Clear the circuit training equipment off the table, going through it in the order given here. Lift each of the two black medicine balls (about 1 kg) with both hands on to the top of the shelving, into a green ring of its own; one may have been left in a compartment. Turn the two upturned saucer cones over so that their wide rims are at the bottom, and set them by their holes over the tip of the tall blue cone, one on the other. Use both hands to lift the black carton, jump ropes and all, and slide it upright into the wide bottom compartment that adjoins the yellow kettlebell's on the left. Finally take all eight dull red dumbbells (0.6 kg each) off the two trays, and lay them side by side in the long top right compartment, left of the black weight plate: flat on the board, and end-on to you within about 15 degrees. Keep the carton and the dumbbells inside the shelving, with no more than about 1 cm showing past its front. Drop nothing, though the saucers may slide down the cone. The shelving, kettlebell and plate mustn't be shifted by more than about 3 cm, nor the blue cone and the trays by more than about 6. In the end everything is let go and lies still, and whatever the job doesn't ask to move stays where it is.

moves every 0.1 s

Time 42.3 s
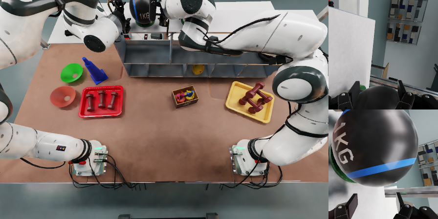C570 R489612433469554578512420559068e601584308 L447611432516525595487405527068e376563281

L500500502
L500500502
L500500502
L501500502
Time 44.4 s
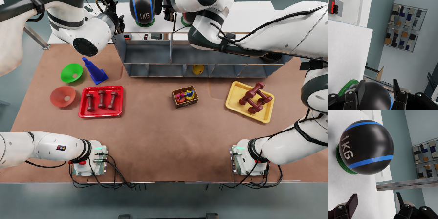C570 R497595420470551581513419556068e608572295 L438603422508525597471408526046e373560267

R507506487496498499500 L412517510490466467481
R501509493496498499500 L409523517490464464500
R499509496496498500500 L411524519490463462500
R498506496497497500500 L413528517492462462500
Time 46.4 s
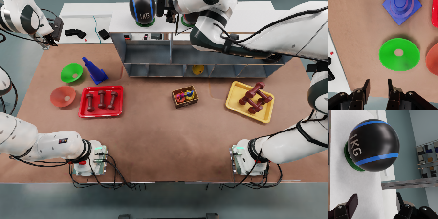C570 R498597417469554578511420559068e610570293 L320653423471594520490518402034e362566292

L454542480497456468500
L456542481497456468500
L458541481497456468500
L461541483497456468500
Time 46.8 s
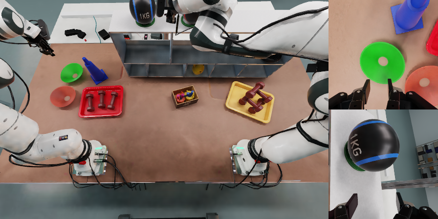C570 R498597417469554578511420559068e610570293 L303668414499600508546507411034e353572301

L464540485497457467500
L466538487497457466500
L467537488497458466500
L466537490497458466500
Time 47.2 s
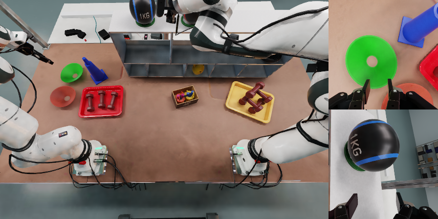C570 R498597417469554578511420559068e610570293 L292682407529595510579482441034e341580307

L465537492498459465500
L464536494498460464500
L462536496499461463500
L460535498500461462500
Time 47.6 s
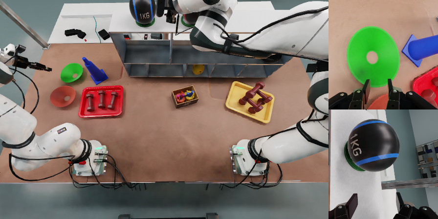C570 R498597417469554578511420559068e610570293 L280695402554581524584451478034e326592310

L458535500501462461500
L461536504502464462500
L464537507503466464500
L482536516503475474500
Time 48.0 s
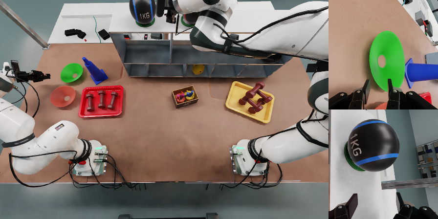C570 R498597417469554578511420559068e610570293 L269710399566559546563423508034e310609308

L498534523503484483500e485541506
L509522527503492491500e497526511
L512511527502496496500
L507500521
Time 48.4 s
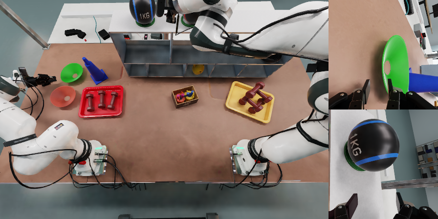C570 R498597417469554578511420559068e610570293 L271720402569550553553416512034e306618309

L500494516
L496492511502497501500
L495493508502497500500
L496494507502497500500
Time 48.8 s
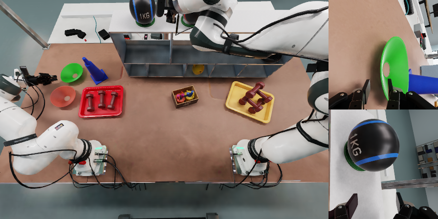C570 R498597417469554578511420559068e610570293 L272720404569550553553416512034e306619309

L496494507502497500500
L496496505
L498498503
hold
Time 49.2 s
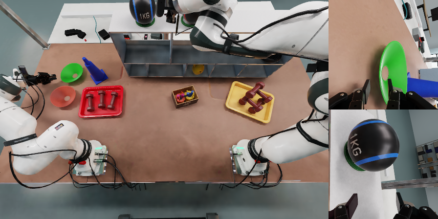C570 R498597417469554578511420559068e610570293 L270719406567549555552415512034e307619310

hold
hold
hold
hold
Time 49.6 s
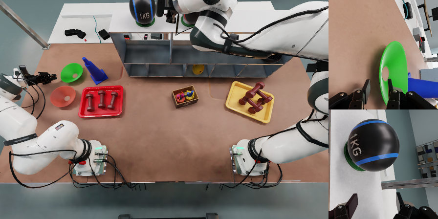C570 R498597417469554578511420559068e610570293 L271719406567550555552416512034e307619310

L500498498
L500498498
L500498499
L500498499
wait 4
L504502501
L507504503
L513509508500501501500
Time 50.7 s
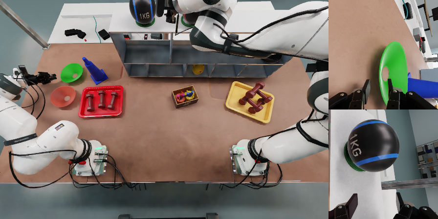C570 R498597417469554578511420560068e610570293 L271719406567550555553416512034e307619310

L520513514
L522516517
L523516518
L520516516
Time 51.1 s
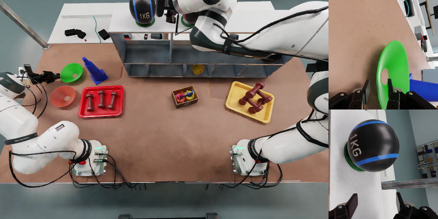C570 R498597417469554578511420560068e610570293 L276722410567551554554416512034e309619313

L517515514
L512513511
L509511509
L505509506
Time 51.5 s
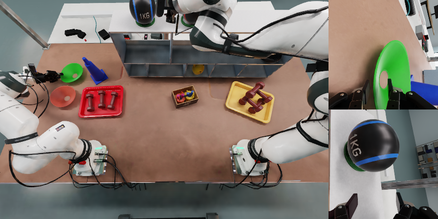C570 R498597417469554578511420559068e610570293 L280724413567551554554417512034e311619314

L503508505
L502508504501499500466
L502507504502499500466
L502507504502500500466
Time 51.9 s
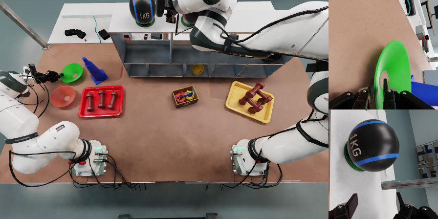C570 R498597417469554578511420559068e610570293 L280724413567551554554417512012e311619314

L503507504501500500481
L502506504501500500495
L501505503
L499504502
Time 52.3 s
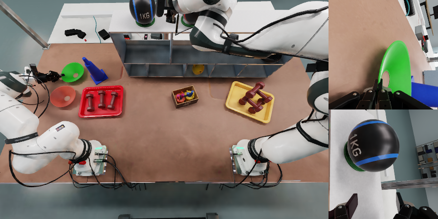C570 R498597417469554578511420559068e610570293 L281725414567550554554416511004e311619314

L498504500
L497504500
L497503500
L497503500
L497503500
L497497500
L497491499
L496476499
L496462498
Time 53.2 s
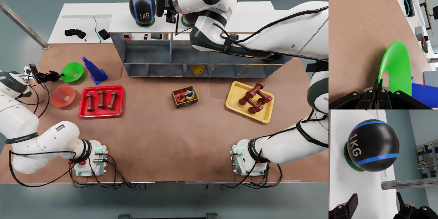C570 R498597417469554578511420559068e610570293 L280724414566550555554417511004e311619314

L498458496
L501456494
L504464492498501498497
L508473490497501497497
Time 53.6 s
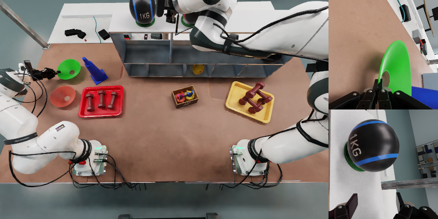C570 R498597417469554578511420559068e610570293 L277718416565551557557418509004e311616313

L511480488496501496497
L512483487496501496497
L511483487496501496497
L511482488496501496497
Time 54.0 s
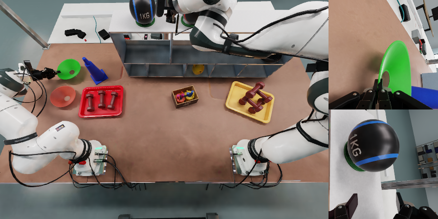C570 R498597417469554578511420559068e610570293 L278717416565550556556417509004e311615313

L509483489496501497497
L506486492497500498497
L503491495
L502498498
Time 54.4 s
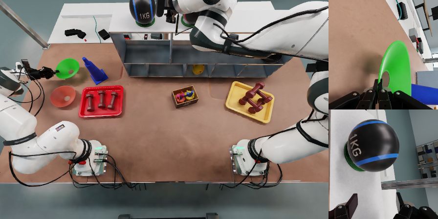C570 R498597417469554578511420559068e610570293 L280712413567550555554416512004e312611312

L501502500
L500505502
L499504503
L498504503
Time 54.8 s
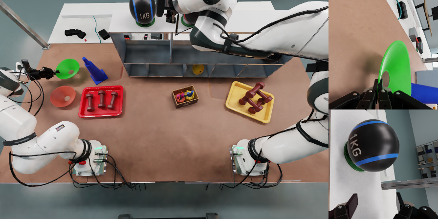C570 R498597417469554578511420559068e610570293 L280712412567550555553416512004e313610312

L498503504
L498503504
L498503504
L498503503
L497503503
L497503503
L496502503
